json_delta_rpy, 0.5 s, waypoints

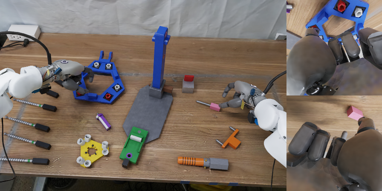R 606 -270 61, 17 38 -91, -92 40 0, 38, tips -33 -142 236, -29 -190 237, -7 -141 131, 15 -145 126, 32 -144 124. L 620 246 99, 8 -27 -96, 99 -11 12, 35, tips -49 139 238, -49 183 238, -18 134 146, 1 139 144, 16 150 121. Camera 2 10 853, 61 3 -79, 5 -100 1

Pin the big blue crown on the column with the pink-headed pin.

{"right": {"position": {"x": 0.1, "y": 1.8, "z": -5.4}, "rotation": {"roll": 0.0, "pitch": 0.1, "yaw": 0.0}, "grip": 0.43, "thumb": {"thumb_x": 0.1, "thumb_y": -0.2, "thumb_z": 0.0}, "index": {"index_x": 0.1, "index_y": 0.3, "index_z": -0.1}, "little": {"little_x": 0.0, "little_y": 0.1, "little_z": 0.1}}, "left": {"position": {"x": 2.6, "y": -2.7, "z": -19.6}, "rotation": {"roll": 0.0, "pitch": 0.3, "yaw": -0.2}, "grip": 0.36}}
